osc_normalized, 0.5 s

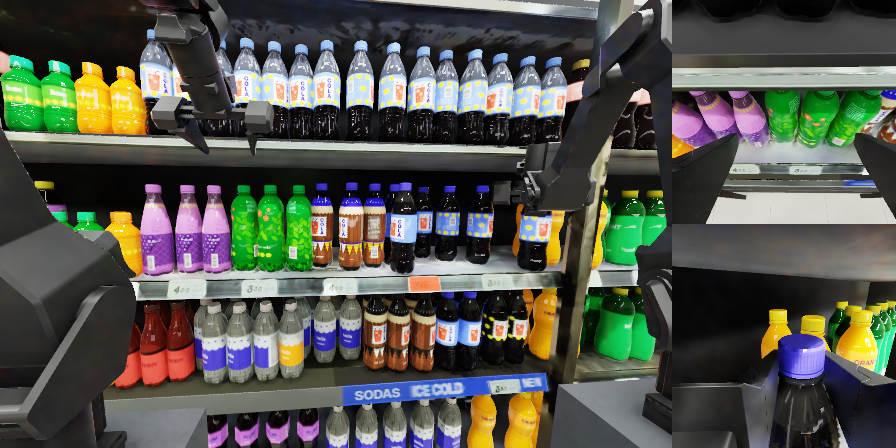R 444 -515 215, 70 -71 6, -72 -70 0, 26. L 352 250 287, 77 1 -64, 1 -100 0, 86. Camera -134 77 194, 99 -8 -11, -8 -100 1

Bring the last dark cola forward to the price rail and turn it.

[-0.001, 0.001, 0.000, -0.019, 0.013, -0.025, 0.58, 0.000, 0.000, 0.000, 0.000, 0.000, 0.000, -1.00]
